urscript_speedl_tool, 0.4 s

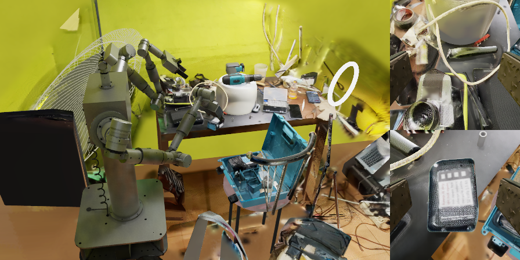R 114 1073 1708, 35 79 50, 77 5 -63, 75. L -63 916 1936, 73 67 13, 15 2 -99, 78. Camera 1376, 0 56 83, 100 0 0

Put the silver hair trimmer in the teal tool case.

speedl(in_tool([0.009, 0.003, -0.048, 0.00, 0.09, 0.01]), a=5) # right
rq_move(15) # right
speedl(in_tool([0.000, 0.000, 0.000, 0.00, 0.00, 0.00]), a=5) # left
rq_move(0) # left
